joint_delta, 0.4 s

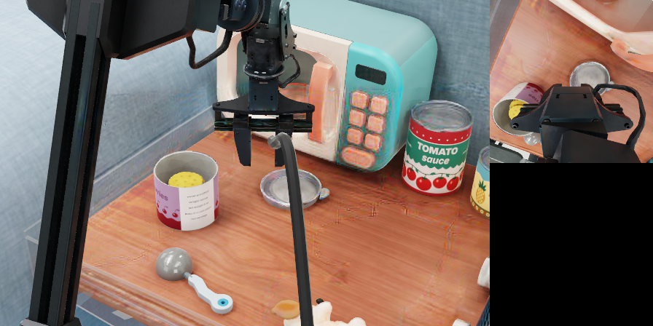R joints 16 27 -6 0 67 -19, 378 105 53, 0 -1 -100, 56 -83 1, 25. Camera -163 -275 495, 66 49 -57, 60 -80 0

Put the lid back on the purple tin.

R496509511504475511499
